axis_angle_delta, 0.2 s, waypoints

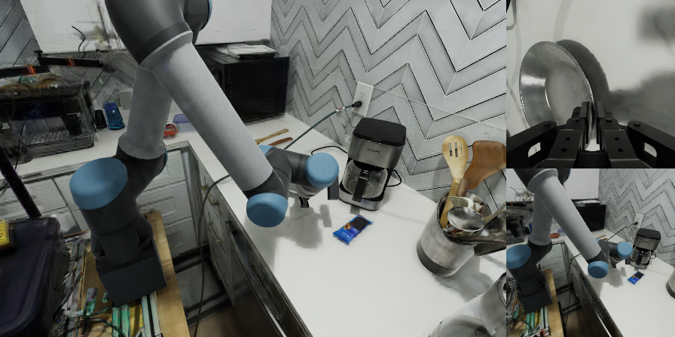R 543 -63 41, 32 57 -76, -38 -65 -66, 6. Camera 98 -566 570, 39 73 -56, 89 -46 1

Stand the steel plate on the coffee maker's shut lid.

position: 0.2 -0.1 1.6; rotation: -0.71 -0.69 -0.15 0.2; gripper: 0.0
